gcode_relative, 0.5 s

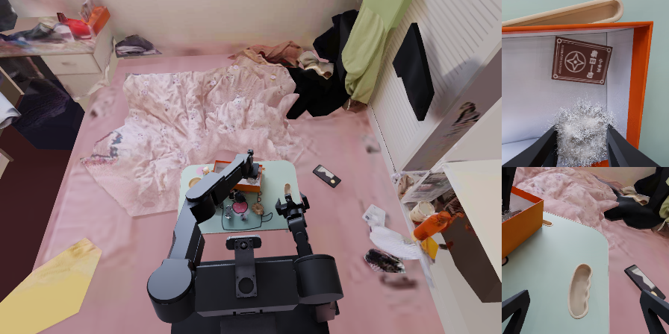R 442 -222 101, 94 1 -34, 12 -95 29, 99. L 583 -52 67, 3 -21 -98, -22 -95 20, 38. Camera -150 -9 1304, 54 -3 -84, -7 -100 -1

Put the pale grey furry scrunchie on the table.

T2 G91 G1 X-39.9 Y0.8 Z43.2 A0.1 B0.2 C-0.3 S30.7
